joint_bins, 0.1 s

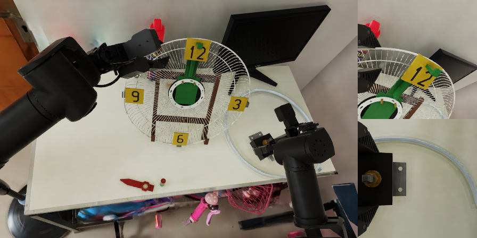R joints -13 -43 -5 -95 33 76 85, 441 -514 46, 25 12 -96, 30 -95 -4, 84. L joints -82 20 -64 -85 27 47 -26, 652 -113 352, 60 -62 -50, -78 -31 -55, 33. Camera 158 -11 893, 44 -20 -87, -15 -98 14

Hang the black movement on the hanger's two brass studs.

128 125 125 128 125 129 134 103 129 134 130 118 130 132 128 81
